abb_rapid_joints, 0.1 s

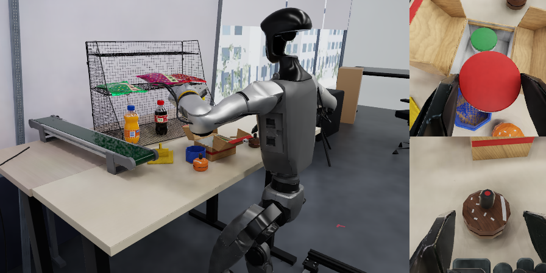R joints 15 -60 -4 4 34 -16 77, 179 -194 50, 23 83 -50, 96 -27 -1, 60. L joints -38 73 -20 -20 -46 36 -63, 251 88 153, 8 -78 -62, -100 -8 -3, 51. Camera -401 902 443, 59 -75 -32, -78 -62 1
T_ROB_R: MoveAbsJ [15.2,-60.5,-3.8,4.0,33.7,-16.4,76.6], vmax, fine, tool0;
T_ROB_R: g_MoveTo 60.2;
T_ROB_L: MoveAbsJ [-38.2,72.8,-20.4,-20.2,-46.2,35.7,-63.2], vmax, fine, tool0;
T_ROB_L: g_MoveTo 50.9;

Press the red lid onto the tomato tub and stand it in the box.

T_ROB_R: g_MoveTo 60.3;
T_ROB_L: MoveAbsJ [-53.3,61.6,-32.3,-13.9,-38.7,37.7,-70.4], vmax, fine, tool0;
T_ROB_L: g_MoveTo 10.0;
